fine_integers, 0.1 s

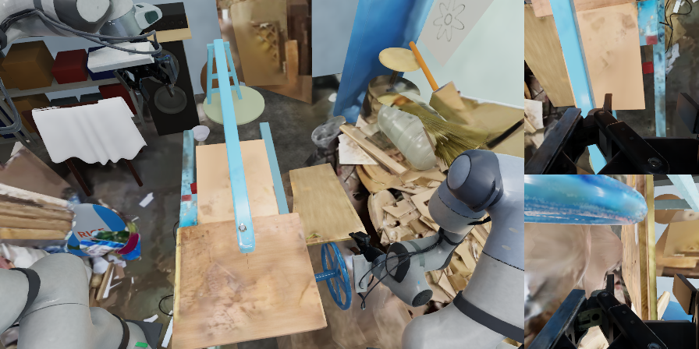R 457 -306 -121, 75 38 -54, 50 23 84, 61. L 516 317 460, 7 -16 -98, -13 98 -17, 66. Camera -111 -18 940, 63 7 -77, 11 -99 0
45722,-30607,-12058,12765,20323,11196,6108,51589,31709,46004,-2045,30667,-2587,6630

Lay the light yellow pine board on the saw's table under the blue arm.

45639,-30971,-13229,13049,20328,10734,6087,51617,31692,46002,-2038,30669,-2593,6631
